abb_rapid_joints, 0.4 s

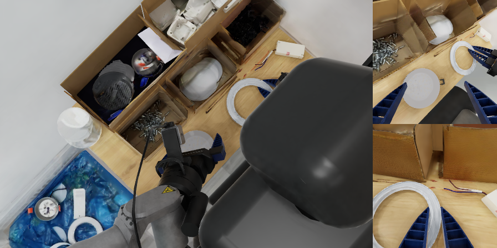R joints 48 -14 14 -105 34 -5 -54, 173 -234 11, 79 7 -60, 10 -99 1, 20. L joints -59 57 -108 -135 -5 43 -13, 194 11 110, 24 -60 -76, -53 -74 42, 102. Camera 131 118 1226, 10 -11 -99, -73 -68 0
T_ROB_R: MoveAbsJ [48.2,-13.6,13.9,-104.8,33.9,-5.3,-54.4], vmax, fine, tool0;
T_ROB_R: g_MoveTo 19.5;
T_ROB_L: MoveAbsJ [-59.3,56.9,-108.2,-134.9,-5.3,43.2,-12.8], vmax, fine, tool0;
T_ROB_L: g_MoveTo 101.5;

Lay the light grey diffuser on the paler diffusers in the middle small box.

T_ROB_R: MoveAbsJ [50.1,-15.8,15.2,-109.7,33.4,-2.2,-53.6], vmax, fine, tool0;
T_ROB_R: g_MoveTo 30.7;
T_ROB_L: MoveAbsJ [-72.3,33.8,-106.8,-129.0,27.1,71.2,3.4], vmax, fine, tool0;
T_ROB_L: g_MoveTo 102.2;
